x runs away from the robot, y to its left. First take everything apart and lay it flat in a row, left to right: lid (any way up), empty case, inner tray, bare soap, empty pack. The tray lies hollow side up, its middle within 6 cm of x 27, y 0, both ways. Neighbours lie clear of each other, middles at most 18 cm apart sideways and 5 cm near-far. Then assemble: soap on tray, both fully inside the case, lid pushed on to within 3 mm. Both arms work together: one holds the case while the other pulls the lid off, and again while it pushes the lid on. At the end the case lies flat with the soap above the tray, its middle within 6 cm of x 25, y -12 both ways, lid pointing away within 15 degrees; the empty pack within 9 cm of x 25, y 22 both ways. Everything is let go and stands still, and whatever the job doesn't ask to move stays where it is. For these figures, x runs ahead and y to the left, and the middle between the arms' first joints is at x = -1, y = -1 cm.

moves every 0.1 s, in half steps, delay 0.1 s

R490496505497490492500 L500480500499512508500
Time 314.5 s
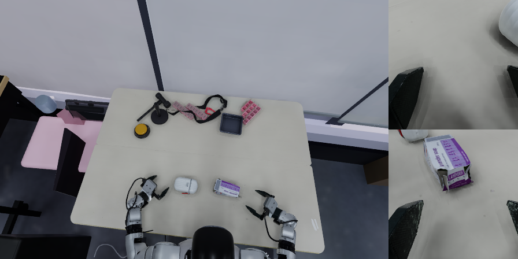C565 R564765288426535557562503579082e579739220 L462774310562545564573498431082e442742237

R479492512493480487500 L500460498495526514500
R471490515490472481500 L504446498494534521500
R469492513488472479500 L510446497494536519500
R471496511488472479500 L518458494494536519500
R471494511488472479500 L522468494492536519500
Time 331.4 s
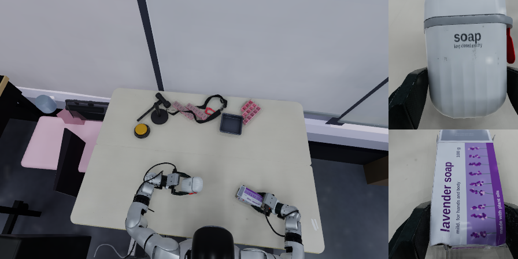C565 R569772287430559540550501587058e586731226 L496758301593534489488499401067e443731263

hold
hold
R516482497498502498490 L508496495497498488490
R526466494 L513492491496498478490
R526462494498502498490 L513488493496498476490
R524468494495504490490 L510488495498498480490
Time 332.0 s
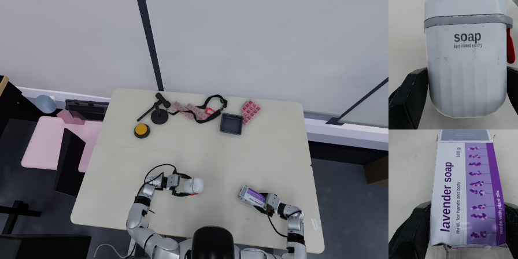C565 R572769287431561539551502586058e587729226 L497758300596527489489498401067e444732262

R525478492490504483490 L508490495498498482490
R521482492490504483490 L508492495499498484490
R508482501490502479490 L506492497499498488490
R498484504486502473490 L504494498499498490490
R496488504488500479490 L502496498499500494490
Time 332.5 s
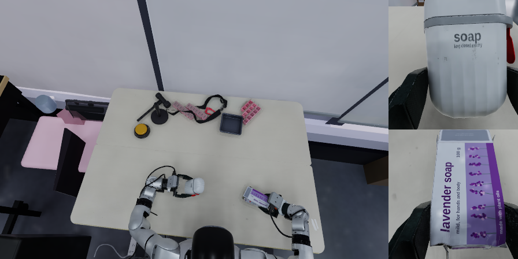C565 R575765285442574534552501585058e590722225 L499756299598515490490497401067e445735261

R494492503486500479490 L502496500
R494492505486502477490
R496492502488500479490
R498496500488502481490 Le497490506
R500496500488502481490 Le495488507
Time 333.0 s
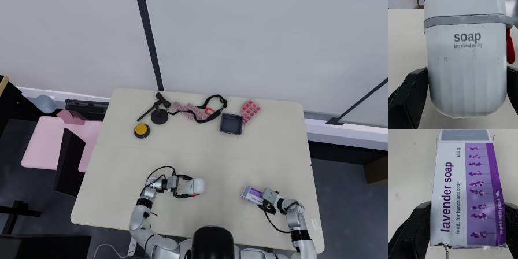C565 R574763286453584527552502585058e591716228 L499756299599513490490497401067e445735261

R500494502490500483490
R502498498493500487490
R504500498495502490490
R506498499497502494490
R506498501
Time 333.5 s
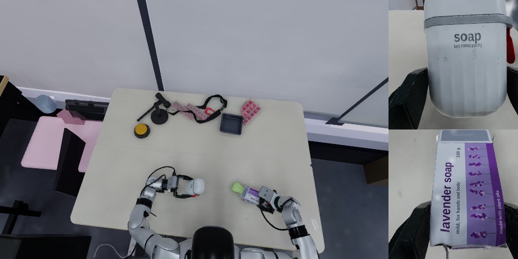C565 R573763286459589522552503585058e592714230 L499756298598513489489497401067e445734261

R506498501
R506498503
R506498503
R506498501
R506498501
R506498501
